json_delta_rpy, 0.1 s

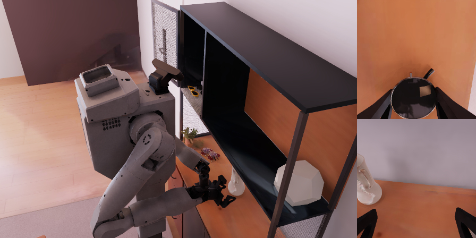R 366 -238 303, 93 2 -36, 2 -100 0, 89. L 376 17 15, -2 -17 -98, -99 11 0, 48. Base. Head 17 58. Camera -326 -1144 1521, 34 75 -56, 91 -41 0

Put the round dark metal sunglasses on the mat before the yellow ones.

{"left": {"position": {"x": -1.0, "y": -2.4, "z": 11.8}, "rotation": {"roll": -0.2, "pitch": 0.1, "yaw": -0.1}, "grip": 0.48}}
